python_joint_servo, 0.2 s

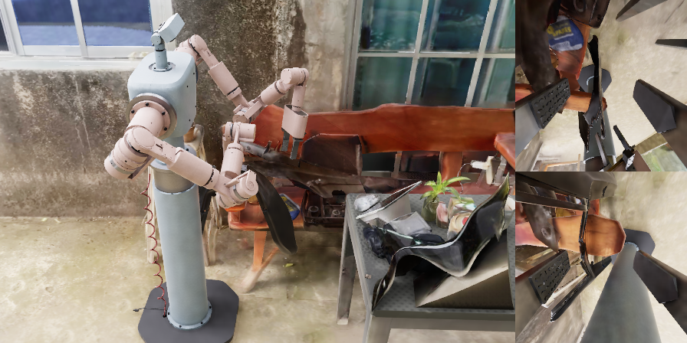R joints -41 102 18 -91 50 92 81, 215 73 64, -4 35 -94, 13 -93 -35, 82. L joints -128 -102 112 -95 -26 133 -69, 435 223 124, -12 -22 -97, 45 -88 15, 82. Camera 504 -1619 1283, -9 82 -56, 99 11 0
right.servo_j([-0.717, 1.781, 0.314, -1.592, 0.874, 1.604, 1.407])
right.gripper.move(0.082)
left.servo_j([-2.234, -1.788, 1.953, -1.664, -0.451, 2.315, -1.198])
left.gripper.move(0.082)

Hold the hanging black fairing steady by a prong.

left.servo_j([-2.233, -1.784, 2.056, -1.621, -0.643, 2.298, -1.341])
